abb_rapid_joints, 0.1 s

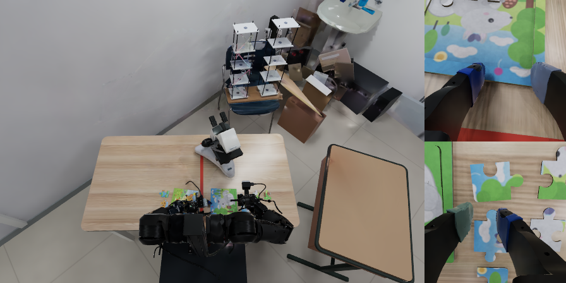R joints 4 57 -45 94 63 -28 -27, 231 -235 46, 35 0 -94, 3 -100 1, 22. L joints -22 -19 69 50 -1 -24 -26, 191 -51 16, 10 -87 -47, -99 -12 0, 40. Camera -155 -47 1329, 51 -1 -86, 0 -100 1
T_ROB_R: MoveAbsJ [4.2,56.6,-45.4,93.8,63.3,-27.6,-26.6], vmax, fine, tool0;
T_ROB_R: g_MoveTo 22.0;
T_ROB_L: MoveAbsJ [-22.0,-18.6,68.7,49.6,-0.9,-24.1,-26.5], vmax, fine, tool0;
T_ROB_L: g_MoveTo 40.4;

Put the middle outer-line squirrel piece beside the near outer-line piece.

T_ROB_R: MoveAbsJ [3.3,53.4,-47.9,97.6,60.3,-33.4,-27.3], vmax, fine, tool0;
T_ROB_R: g_MoveTo 20.9;
T_ROB_L: MoveAbsJ [-21.4,-19.5,69.6,48.6,0.3,-23.6,-23.7], vmax, fine, tool0;
T_ROB_L: g_MoveTo 39.9;
